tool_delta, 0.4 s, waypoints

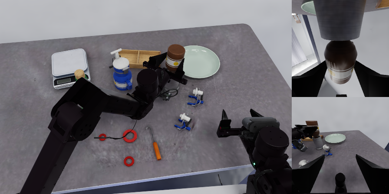R 284 590 384, -6 23 97, 100 4 5, 88. L 102 559 603, 54 -12 83, -84 -1 54, 62. Camera 717, 0 80 60, 100 0 0

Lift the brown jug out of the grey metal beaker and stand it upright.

L420502507499491499459
